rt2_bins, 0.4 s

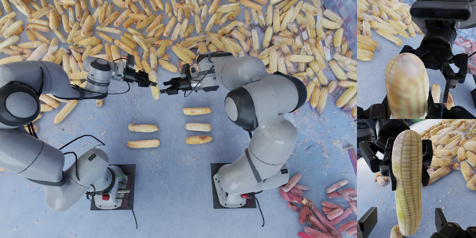R 485 39 253, 2 95 -30, 85 -17 -49, 78. L 508 83 275, -7 -90 -42, -86 -16 49, 45. Camera -9 -48 1165, 32 0 -95, -1 -100 0

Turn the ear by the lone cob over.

0 128 128 128 128 128 128 30 128 129 128 128 127 128 240
